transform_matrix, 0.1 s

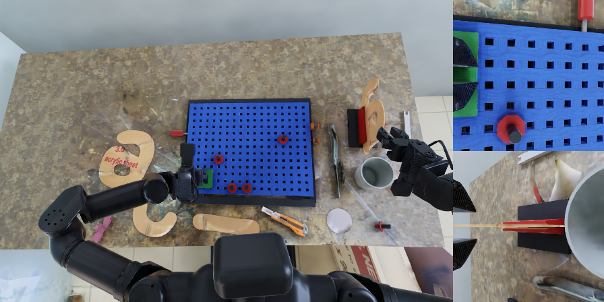R 474 -474 215, 71 -5 -70, 7 100 0, 30. L 377 202 55, 35 -1 -94, -3 -100 0, 16. Camera 145 -14 1127, 28 9 -95, 1 -100 -9
right matrix: -0.700 0.068 0.711 0.474 0.045 0.998 -0.051 -0.474 -0.713 -0.004 -0.701 0.215; gripper: 0.030
left matrix: 0.935 -0.030 0.354 0.377 -0.027 -1.000 -0.014 0.202 0.354 0.004 -0.935 0.055; gripper: 0.016

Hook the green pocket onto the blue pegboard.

right matrix: -0.699 0.069 0.712 0.474 0.046 0.998 -0.052 -0.473 -0.714 -0.003 -0.701 0.214; gripper: 0.029
left matrix: 0.935 -0.029 0.355 0.377 -0.025 -1.000 -0.014 0.202 0.355 0.004 -0.935 0.053; gripper: 0.000
